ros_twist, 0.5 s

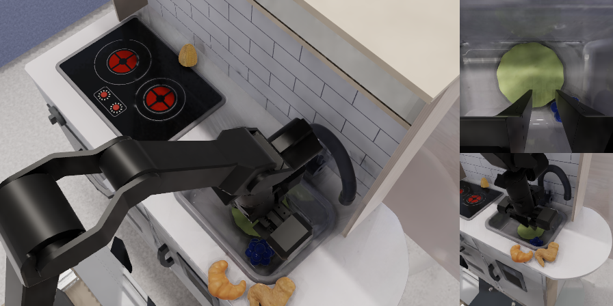R 379 -45 44, 16 -4 -99, -3 -100 4, 28. Camera 159 -214 795, 31 34 -89, 74 -67 0

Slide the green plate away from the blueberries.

twist: {linear: {x: 0.014, y: 0.022, z: -0.025}, angular: {x: 0.04, y: -0.04, z: -0.20}}
gripper: {position: 0.035}
